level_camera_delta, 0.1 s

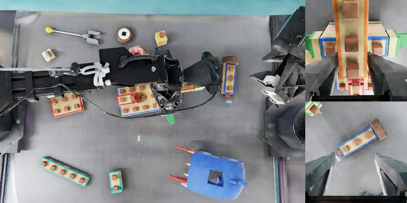R 261 510 141, -34 91 25, 59 0 81, 47. L 36 603 110, 7 100 2, 17 1 -99, 31. Camera 721, 0 99 12, 100 0 0

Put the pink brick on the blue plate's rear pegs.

R500500500500500500501 L500503500500500500469
